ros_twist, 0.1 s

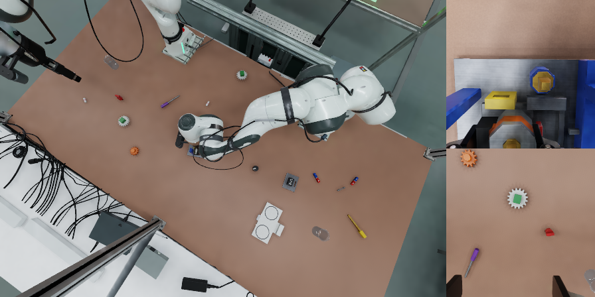R 552 -520 399, -12 1 -99, 4 -100 -1, 89. L 496 -14 37, 5 2 -100, -94 -34 -5, 56. Camera 594 201 971, -16 -10 -98, -51 86 -1

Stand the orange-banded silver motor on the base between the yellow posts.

right_twist: {linear: {x: 0.000, y: 0.000, z: 0.000}, angular: {x: 0.00, y: 0.00, z: 0.00}}
right_gripper: {position: 0.089}
left_twist: {linear: {x: 0.000, y: 0.000, z: 0.000}, angular: {x: 0.03, y: -0.04, z: 0.03}}
left_gripper: {position: 0.016}
